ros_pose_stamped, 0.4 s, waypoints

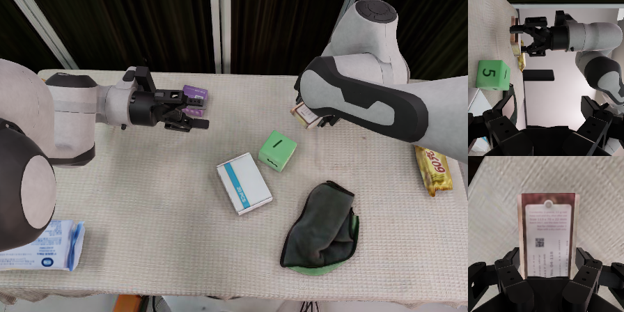R 639 -164 77, -5 11 -99, -70 -71 -4, 68. L 554 87 172, -2 -100 0, 0 0 100, 85. Camera 204 0 843, 36 2 -93, 9 -100 1
right_pose: {position: {x: 0.6393, y: -0.1641, z: 0.0769}, orientation: {x: -0.923, y: 0.379, z: 0.042, w: 0.041}}
right_gripper: {position: 0.0683}
left_pose: {position: {x: 0.5541, y: 0.0865, z: 0.1722}, orientation: {x: 0.707, y: -0.008, z: -0.006, w: 0.708}}
left_gripper: {position: 0.0846}

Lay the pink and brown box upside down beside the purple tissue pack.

right_pose: {position: {x: 0.5693, y: -0.0948, z: 0.1394}, orientation: {x: -0.945, y: 0.239, z: 0.105, w: 0.198}}
right_gripper: {position: 0.0281}
left_pose: {position: {x: 0.5543, y: 0.0868, z: 0.1723}, orientation: {x: 0.706, y: -0.008, z: -0.006, w: 0.708}}
left_gripper: {position: 0.0850}
